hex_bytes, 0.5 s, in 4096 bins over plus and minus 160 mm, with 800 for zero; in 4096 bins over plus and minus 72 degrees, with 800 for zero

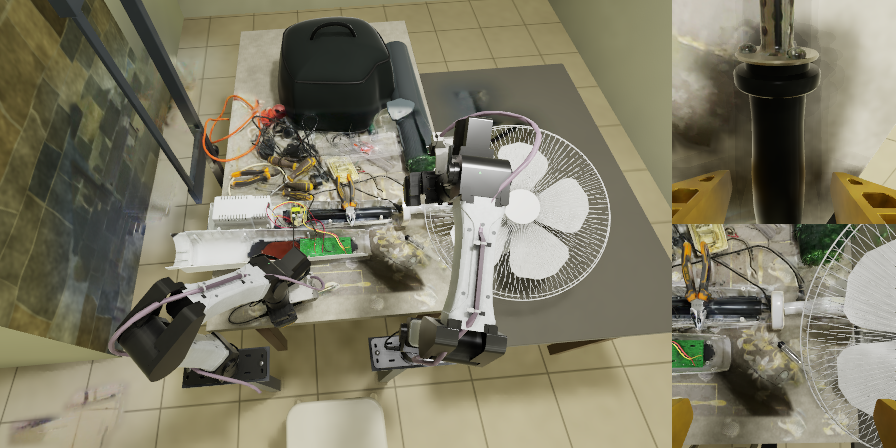R 202 648 417, -2 88 48, 100 -1 7, 94. L -158 955 250, -1 100 -1, 38 -1 -93, 52. Camera 967, -2 89 46, 100 2 0

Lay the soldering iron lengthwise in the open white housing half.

80080080080080080000080680280880780280EFFF
